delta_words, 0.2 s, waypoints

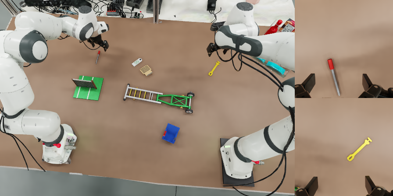R 421 930 681, 1 100 0, 98 -1 19, 88. L -327 1086 841, 0 100 5, 93 2 -37, 88. Camera 1162, 1 92 39, 100 -1 0

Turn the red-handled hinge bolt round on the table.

R right 0 open 1 L left 24 down 10 away 10 tipaway 1 ccw 14 tipright 1
